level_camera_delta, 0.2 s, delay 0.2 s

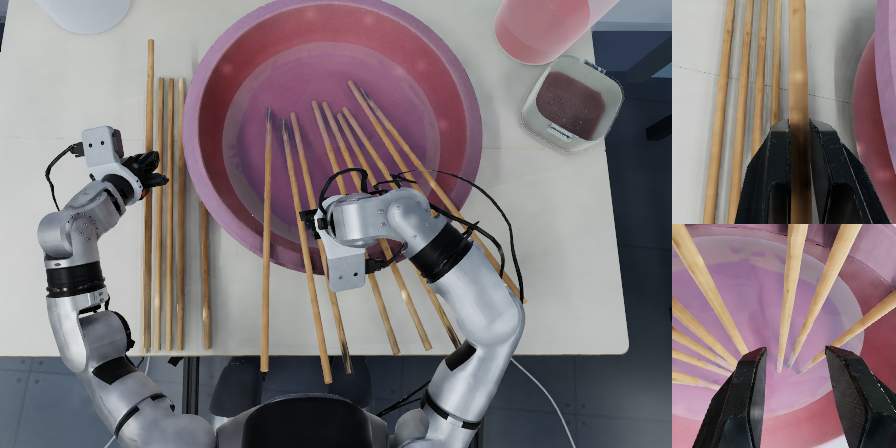R 30 665 149, -16 97 20, -97 -12 -21, 33. L -249 743 269, 19 66 72, 94 -34 7, 10. Camera 859, 7 97 21, 100 -7 0

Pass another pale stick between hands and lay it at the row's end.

R561508488481499493493 L454560491498500536490
